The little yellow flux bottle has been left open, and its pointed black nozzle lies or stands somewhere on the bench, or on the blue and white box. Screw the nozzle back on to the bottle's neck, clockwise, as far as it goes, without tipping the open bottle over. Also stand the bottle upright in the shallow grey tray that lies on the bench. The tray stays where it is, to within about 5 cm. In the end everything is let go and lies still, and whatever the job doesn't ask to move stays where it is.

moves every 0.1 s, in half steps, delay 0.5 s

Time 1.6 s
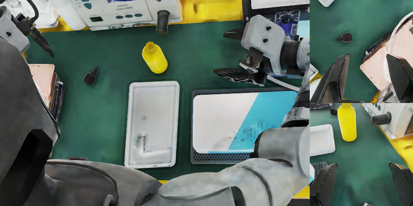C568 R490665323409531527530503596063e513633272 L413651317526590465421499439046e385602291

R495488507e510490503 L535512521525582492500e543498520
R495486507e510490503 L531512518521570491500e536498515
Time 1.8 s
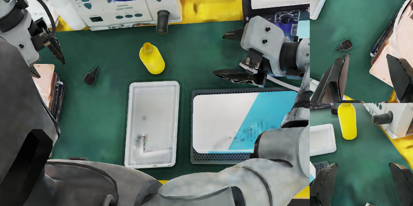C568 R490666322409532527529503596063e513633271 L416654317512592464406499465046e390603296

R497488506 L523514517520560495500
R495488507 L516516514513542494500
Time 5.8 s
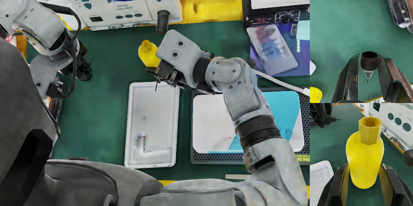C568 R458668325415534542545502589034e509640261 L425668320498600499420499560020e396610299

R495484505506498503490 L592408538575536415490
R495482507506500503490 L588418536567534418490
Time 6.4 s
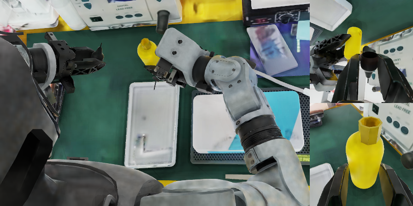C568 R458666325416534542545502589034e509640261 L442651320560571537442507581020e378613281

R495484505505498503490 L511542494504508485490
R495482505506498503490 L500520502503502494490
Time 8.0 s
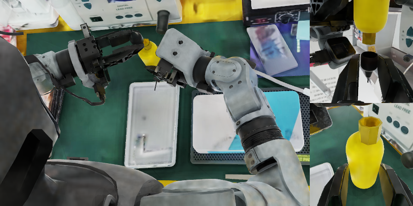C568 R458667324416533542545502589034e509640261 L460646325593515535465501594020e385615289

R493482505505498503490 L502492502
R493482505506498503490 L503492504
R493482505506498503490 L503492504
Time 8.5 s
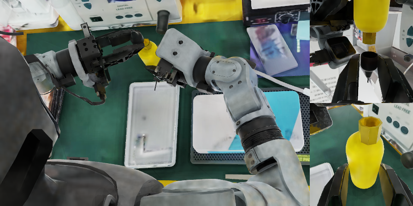C568 R458667324416533542545502589034e509640261 L460646325593515534465501594020e385615289

R493482505505498503490 L503494504
R495484505 L503492504
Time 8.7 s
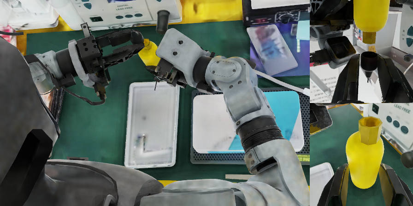C568 R458667324416533542545502589034e509640261 L460646325593515534465501594020e385615289

R495486505 L503492504
R495486507 L502492502
R495484507 L502492502
R495486505 L502492502
R497486505 L502492502
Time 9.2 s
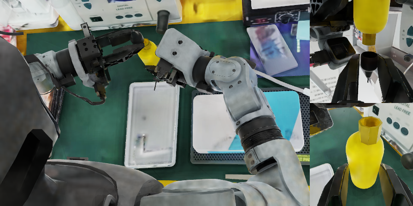C568 R458666325415533542545502589034e509640261 L460646325593515534465501594020e385615289

R497486505 L503492504
R497486505 L503492504
R497486505 L503494504
R495486505 L501494504
R497490505 L501494504
R498494502 L502492502
R498494502 L502492502
R498494502 L502492502
R498494502 L503494504
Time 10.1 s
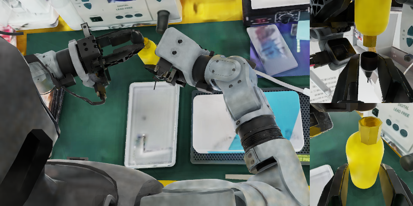C568 R458666325415532542545502589034e509640261 L460646325593515534465501594020e385615289

R498496502 L501494504
R498496502 L501494504
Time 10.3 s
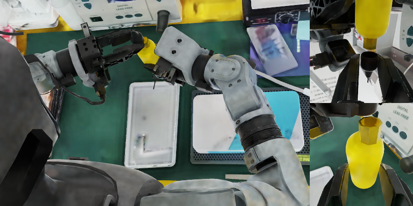C568 R458665325415532542545501589034e509640261 L460646325593515534465501594020e385615289

R498496502 L501496504
R498496502 L501496504
R498496502 L505496505
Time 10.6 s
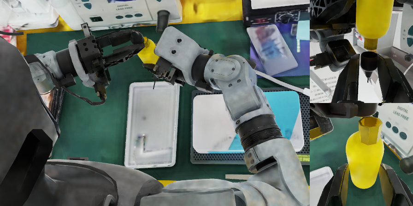C568 R458665325415532542545501589034e509640261 L460646325593515534465501594020e385615289

R498496502 L509496507
R498496502 L509498507
R498496502 L507500507
R498496502 L505502507e512490514
L503504506e512488516
L498510502
L496516501
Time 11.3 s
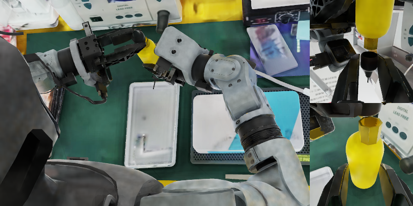C568 R458665325415532542545501589034e509640261 L461646325593514534466500594020e385615290

L500512502
L500514500
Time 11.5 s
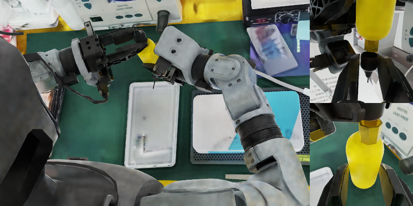C568 R458665325415532542545501589034e509640261 L461646326593514534466500594020e386615290

L500514500
L500514500e514496512
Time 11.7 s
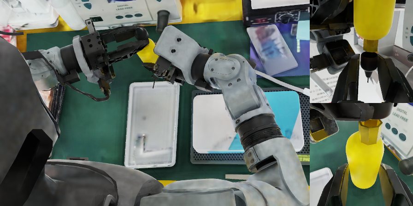C568 R458665325415531542545501589034e509640261 L462646326593514533466499594020e387614292

L500510500e512494512
L500506500
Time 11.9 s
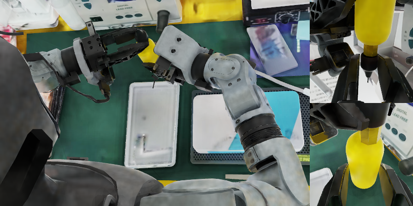C568 R458665325415531542545501589034e509640261 L462647326593514534466500594020e388614292

hold
hold
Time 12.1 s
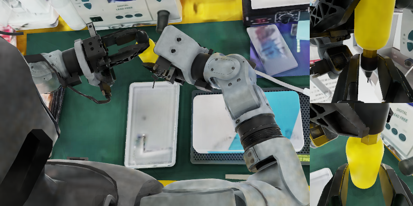C568 R458664325415531542545501589034e509640261 L461648326593514534465500594020e388615292

hold
hold
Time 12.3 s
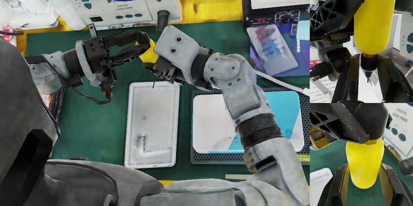C568 R458664325415531542545501589034e509640261 L462649326593514534465499594020e389615293

hold
hold
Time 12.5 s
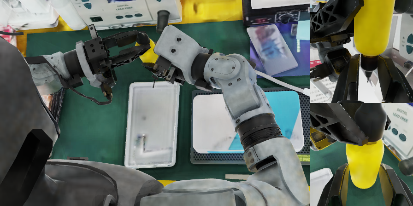C568 R458664325415531542545501590034e509640261 L461649326593514534465500594020e389615294

L500500500500500500521
L500498500500500500521
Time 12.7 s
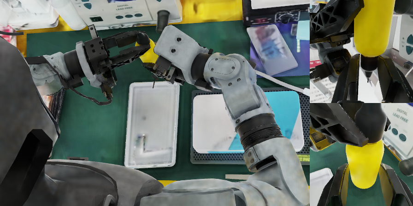C568 R458664325415531542545501590034e509640261 L461650326593514534465500594020e389615294

L500498500500500500516
hold
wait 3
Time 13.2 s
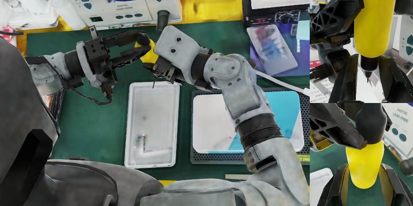C568 R458664325415531542545501590034e509640261 L462650326593514534465500594031e390615294

R502508500 L498504500494496517500
R502514500 L498508500487492534500
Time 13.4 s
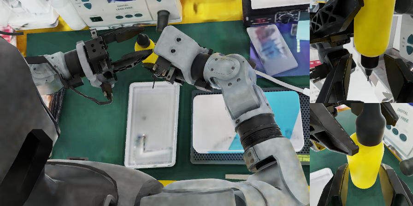C568 R457664325415531542544501590034e509640261 L462650326593514534465500594039e390615294

R502522498 L497516496472482560500
R500526498 L497530490458472578500
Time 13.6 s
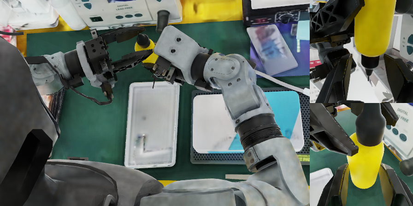C568 R457664325415531542544501590034e509640261 L462649326593514534466500594039e390614294

R500526498 L492538483443456587500
R502524498 L483546478435442588500
R502516498 L481536478431426572500
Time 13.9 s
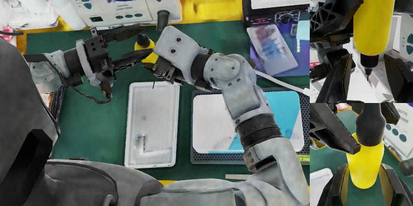C568 R458665325415531542545501590034e509640261 L462649327592519535464499593039e389612294

R502510498 L480526485432412560500
R500506498 L483516494437398541500
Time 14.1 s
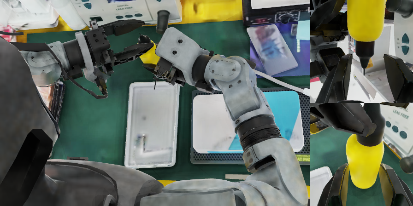C568 R458666325415530543545501589034e509640261 L462648328584537540458497591039e390604296

R499506496 L490506497443392526500
R497504496 L492500499451386511500
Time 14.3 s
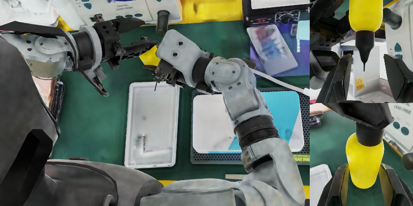C568 R458668325415530543545501589034e508641261 L463650328565562543446498584039e395596299

R499504496 L498498500458384502500
R499504496 L502498498465382497500
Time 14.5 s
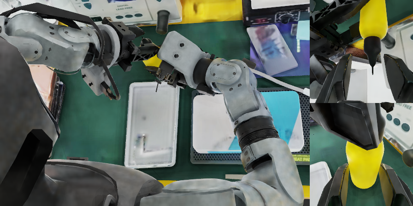C568 R458669325415530543545501589034e508641262 L462653326539583540429499571039e404591302

R499504496 L502496502471380492500e517532506
R500506498 L502496502479376491500e513530504
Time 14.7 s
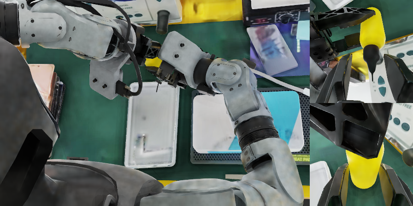C568 R458669325415530543545501589034e508641262 L460655326516593533411499547039e412590304

R500506498 L503494504486376490500
R500504498 L505492503493382491500
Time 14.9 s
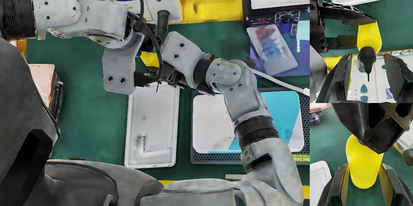C568 R458669325415530543545501589034e508641262 L459655325502597523401499514039e416591304

R500504498 L499494504495388493500
R500504498 L499496504497404494500
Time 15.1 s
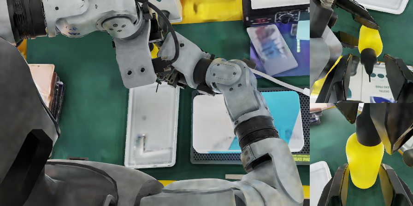C568 R458669325415530543545501589034e508641262 L459655325497599512402500479039e418594305

L499496504500418498500
L501496504502438498500
